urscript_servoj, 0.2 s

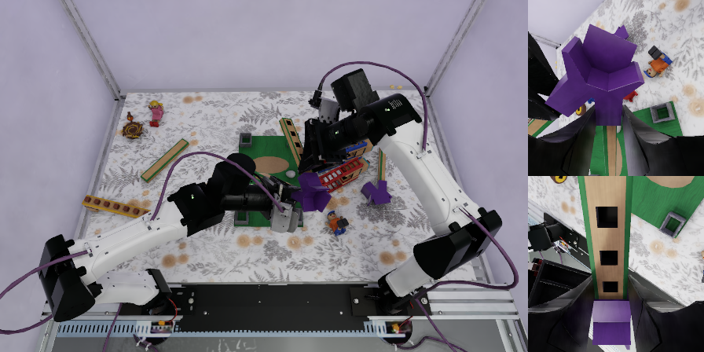R joints 27 90 102 -73 -28 19, 246 -76 283, 16 61 -77, 31 -78 -55, 31. L joints -56 71 59 -11 25 56, 189 -52 251, 13 -93 -36, -72 16 -68, 25. Camera -169 11 944, 51 1 -86, 1 -100 -1
servoj([0.4661, 1.5682, 1.7785, -1.2777, -0.4947, 0.3338]) # right
rq_move(167) # right
servoj([-0.9710, 1.2362, 1.0305, -0.1849, 0.4381, 0.9767]) # left
rq_move(185) # left

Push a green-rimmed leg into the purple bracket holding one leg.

servoj([0.4819, 1.5673, 1.7827, -1.2854, -0.5173, 0.3559]) # right
rq_move(129) # right
servoj([-0.9604, 1.2389, 1.0324, -0.1684, 0.4078, 0.9653]) # left
rq_move(255) # left
